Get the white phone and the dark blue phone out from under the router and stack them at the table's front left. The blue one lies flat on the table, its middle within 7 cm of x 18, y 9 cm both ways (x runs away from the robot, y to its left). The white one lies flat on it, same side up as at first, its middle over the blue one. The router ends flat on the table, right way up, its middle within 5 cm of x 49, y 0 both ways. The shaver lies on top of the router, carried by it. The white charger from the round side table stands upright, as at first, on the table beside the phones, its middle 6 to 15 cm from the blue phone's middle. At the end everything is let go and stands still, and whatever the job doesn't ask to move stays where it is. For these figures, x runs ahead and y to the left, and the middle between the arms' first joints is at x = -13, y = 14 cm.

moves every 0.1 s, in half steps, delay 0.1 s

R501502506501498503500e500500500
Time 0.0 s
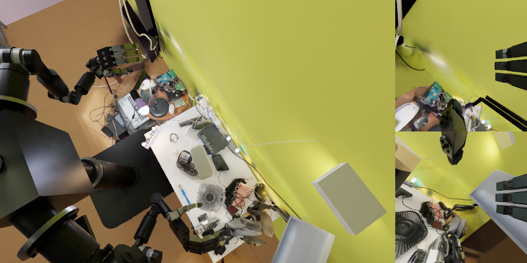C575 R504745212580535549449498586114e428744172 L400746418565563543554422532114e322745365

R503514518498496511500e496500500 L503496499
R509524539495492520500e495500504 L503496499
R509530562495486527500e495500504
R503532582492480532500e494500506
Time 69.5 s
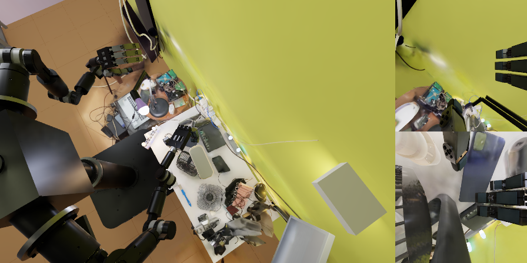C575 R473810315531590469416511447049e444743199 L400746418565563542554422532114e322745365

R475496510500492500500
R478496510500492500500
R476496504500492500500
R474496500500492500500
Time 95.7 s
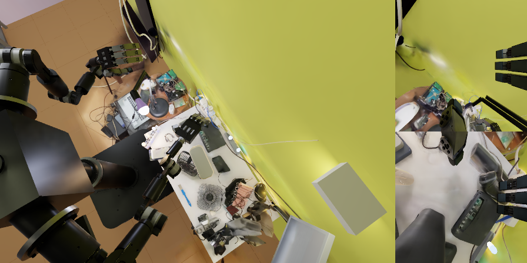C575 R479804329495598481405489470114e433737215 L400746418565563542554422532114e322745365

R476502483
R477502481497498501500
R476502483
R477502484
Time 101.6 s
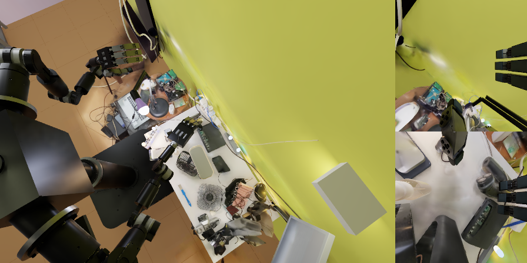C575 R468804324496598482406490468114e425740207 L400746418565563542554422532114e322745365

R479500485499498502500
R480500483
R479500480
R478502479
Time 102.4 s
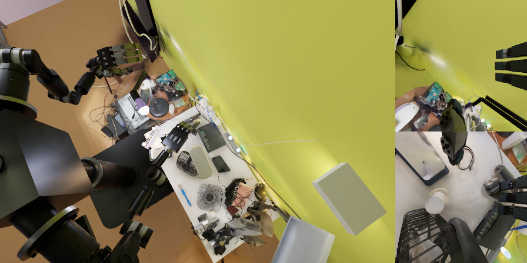C575 R459804316496598480406489467114e416741199 L400746418565563542554422532114e322745365

R479500480
R479500480
R480500483
R480500483
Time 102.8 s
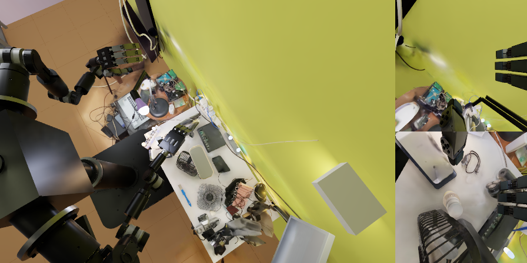C575 R455804312496598480406489467114e413741195 L400746418565563542554422532114e322745365

R481500481499498502500
R479500480
R479500480
R481500481
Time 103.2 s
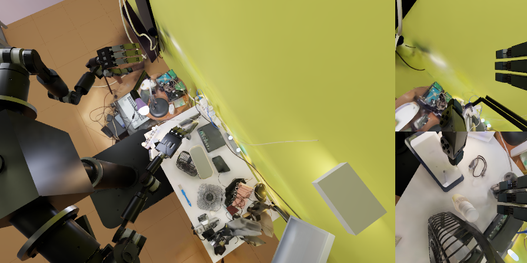C575 R450805308495598479407487466114e409740191 L400746418565563542554422532114e322745365

R483500485
R487500487
R498490496
R509480505
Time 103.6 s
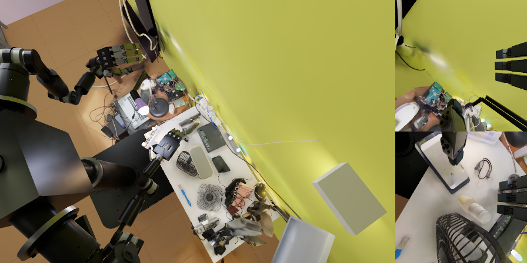C575 R448804305495598479407487466114e407740189 L400746418565563542554422532114e322745365

R512478507
R514486508
R514492508
R512494507
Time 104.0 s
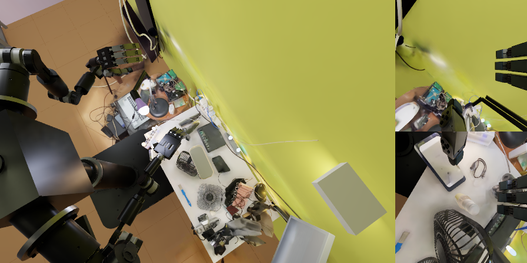C575 R451801307495598479407488466114e407740190 L400746418565563542554422532114e322745365

R509496508
R510496506
R509496505
R509496505
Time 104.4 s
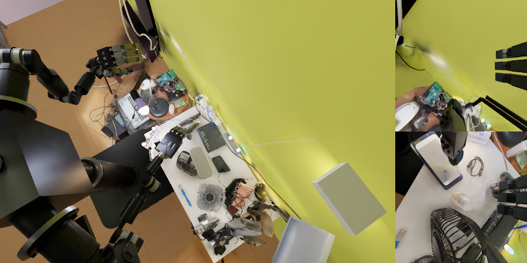C575 R453800308495598479407488466114e408740192 L400746418565563542554422532114e322745365

R507496504
R507496504
R507498504
R505498503
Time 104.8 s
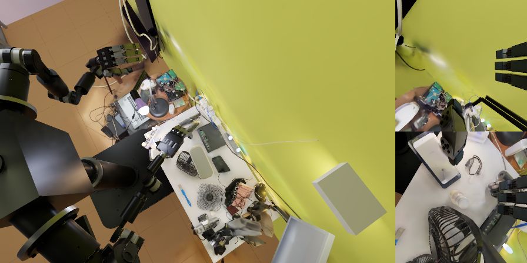C575 R454799309495598479407488466114e408740193 L400746418565563542554422532114e322745365

R503498502
R503498502
R505498503
R505498503
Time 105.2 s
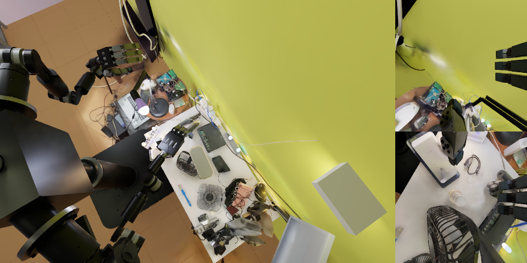C575 R455798310495598479407488466114e409740193 L400746418565563542554422532114e322745365

R503498502
R503498502
R503498502
R502498504
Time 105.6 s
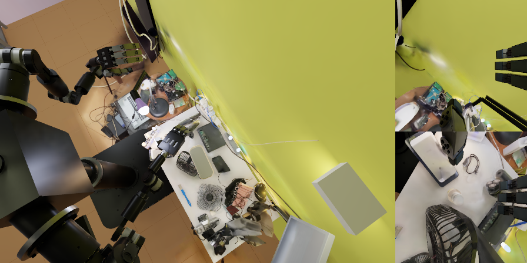C575 R456798310495598479407488466114e409740194 L400746418565563542554422532114e322745365

R503498502
R503498502
R505498503
R503498502
